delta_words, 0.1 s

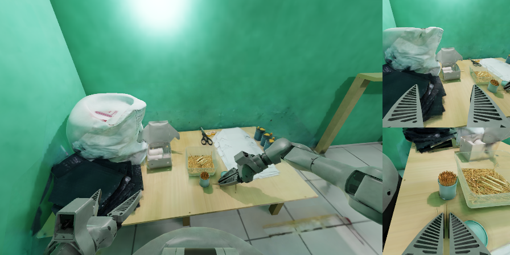R 155 661 508, -71 71 5, 7 0 100, 10. L -228 447 301, 2 37 93, 100 0 -2, 119. Base. Camera 678, 0 54 84, 100 0 0

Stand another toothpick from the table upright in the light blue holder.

R right 0 close 10 L close 1 B500500500
